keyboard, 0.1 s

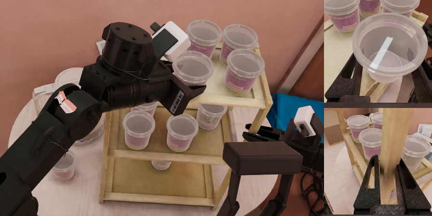R 266 629 507, -88 13 47, 47 -1 88, 21. L 111 482 494, 73 33 59, 63 0 -78, 57. Camera 954, 10 75 66, 99 -13 0

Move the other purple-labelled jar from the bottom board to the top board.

R> x9 L> d5 f2 w6 x10
